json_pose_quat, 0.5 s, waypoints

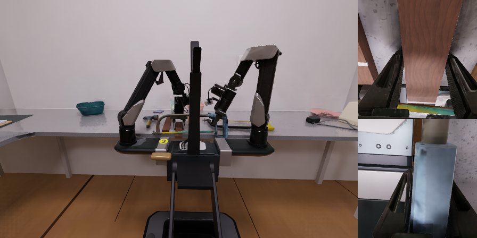R 89 -123 85, -3 43 -90, 100 2 -2, 25. L 177 73 16, -8 0 -100, 2 -100 0, 42. Camera -787 40 389, 95 3 -31, 4 -100 0
{"right": {"position": [0.089, -0.123, 0.085], "rotation": [0.167, -0.683, -0.696, -0.148], "gripper": 0.025}, "left": {"position": [0.177, 0.073, 0.016], "rotation": [0.002, 0.999, 0.011, -0.038], "gripper": 0.042}}

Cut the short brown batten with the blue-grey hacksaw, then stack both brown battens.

{"right": {"position": [0.092, -0.137, 0.089], "rotation": [0.167, -0.684, -0.693, -0.157], "gripper": 0.000}, "left": {"position": [0.178, 0.074, 0.016], "rotation": [0.003, 0.999, 0.011, -0.038], "gripper": 0.000}}
